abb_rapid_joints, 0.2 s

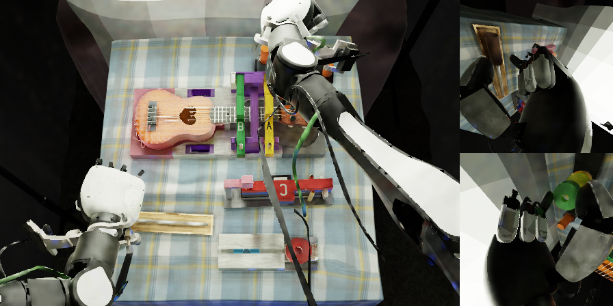R joints -13 -102 113 -63 -34 -22, 639 -116 78, 1 -2 -100, -100 -6 -1, 40, tips 41 107 71, 45 45 84, 26 79 3, 39 82 -12, 57 74 -22. L joints 47 -51 29 106 62 -41, 339 215 39, -1 0 -100, 100 -9 -1, 33, tips 23 -102 81, 24 -46 86, 19 -76 14, 35 -76 4, 52 -75 -7. Camera 151 -9 869, 34 3 -94, 1 -100 -3
T_ROB_R: MoveAbsJ [-12.8,-102.1,112.5,-62.8,-34.0,-21.7], vmax, fine, tool0;
T_ROB_R: g_MoveTo 40.4;
T_ROB_R: Set_thumb [40.6,107.0,71.0];
T_ROB_R: Set_index [44.7,45.0,83.5];
T_ROB_R: Set_middle [25.8,79.3,3.4];
T_ROB_R: Set_ring [39.1,81.9,-12.1];
T_ROB_R: Set_little [56.7,73.7,-21.6];
T_ROB_L: MoveAbsJ [47.5,-51.0,28.9,106.2,62.5,-41.4], vmax, fine, tool0;
T_ROB_L: g_MoveTo 33.2;
T_ROB_L: Set_thumb [23.0,-101.5,80.7];
T_ROB_L: Set_index [23.6,-46.3,86.1];
T_ROB_L: Set_middle [18.7,-76.0,14.2];
T_ROB_L: Set_ring [35.1,-75.6,3.6];
T_ROB_L: Set_little [51.8,-74.8,-7.0];

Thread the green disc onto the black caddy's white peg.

T_ROB_R: MoveAbsJ [-12.8,-101.9,112.4,-63.5,-33.5,-20.5], vmax, fine, tool0;
T_ROB_R: g_MoveTo 0.0;
T_ROB_R: Set_thumb [40.6,107.2,71.1];
T_ROB_L: g_MoveTo 30.5;
T_ROB_L: Set_thumb [23.0,-101.6,80.7];
T_ROB_L: Set_index [23.6,-46.2,86.2];
